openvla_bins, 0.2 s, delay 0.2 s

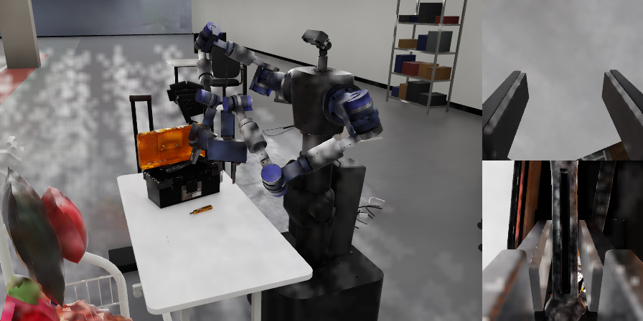R -234 -1 2058, -37 91 21, -65 -41 64, 15. L -56 78 1724, -1 97 26, 97 8 -24, 45. Camera 901, 0 -94 -34

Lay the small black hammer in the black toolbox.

126 127 131 129 130 129 0 128 128 128 128 128 128 131
